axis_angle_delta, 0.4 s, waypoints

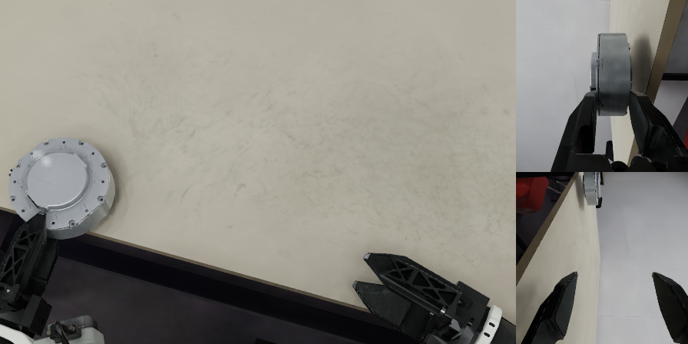R 226 -45 89, 44 90 -1, 1 0 100, 74. L 253 257 37, 99 -17 -1, -2 -1 -100, 28. Camera 54 32 681, 40 4 -92, 11 -99 0

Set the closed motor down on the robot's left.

right position: 0.0 0.0 0.0; rotation: 0.72 0.38 0.58 0.1; gripper: 7.5
left position: 0.0 0.2 -0.2; rotation: 0.92 0.39 -0.01 1.3; gripper: 0.0
